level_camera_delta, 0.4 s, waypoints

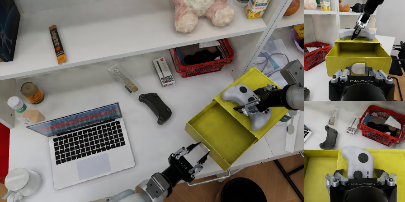R 296 694 359, -33 86 38, 75 0 66, 84. L 158 730 211, 72 30 62, 65 0 -76, 37. Camera 922, 0 89 46, 100 0 0

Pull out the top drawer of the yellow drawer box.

R503505497499500499502 L485501486499500500463
